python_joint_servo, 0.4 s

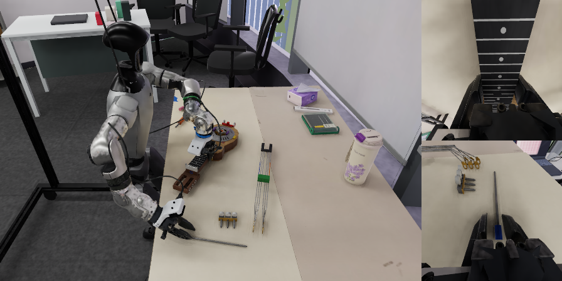R joints 18 -94 50 4 103 -42 7, 207 -399 21, 83 -14 -54, -18 -98 -1, 26. L joints -88 6 -84 10 -6 61 -68, 246 -60 26, 0 -1 -100, -89 46 0, 44. Camera 257 -963 768, 1 81 -59, 100 -2 0
right.servo_j([0.310, -1.649, 0.865, 0.077, 1.802, -0.727, 0.118])
right.gripper.move(0.026)
left.servo_j([-1.542, 0.110, -1.461, 0.172, -0.102, 1.057, -1.185])
left.gripper.move(0.044)

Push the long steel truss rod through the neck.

right.servo_j([0.300, -1.660, 0.847, 0.088, 1.815, -0.722, 0.114])
right.gripper.move(0.024)
left.gripper.move(0.029)
